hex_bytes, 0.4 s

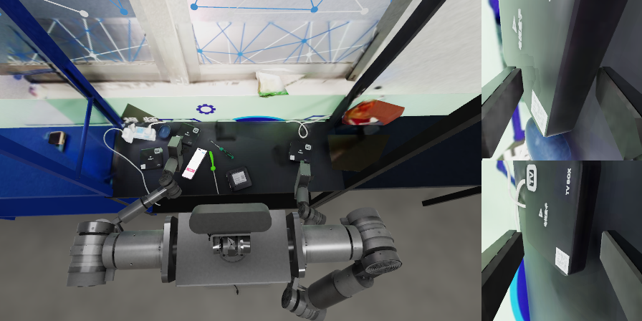R 311 1211 387, 17 56 81, -4 83 -56, 42. L -294 1245 532, 6 56 83, -5 83 -56, 39. Camera 1280, 1 95 33, 100 -1 0

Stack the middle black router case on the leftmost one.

7DA81882D7EF80188E7E08117E580380B80B7FADA4
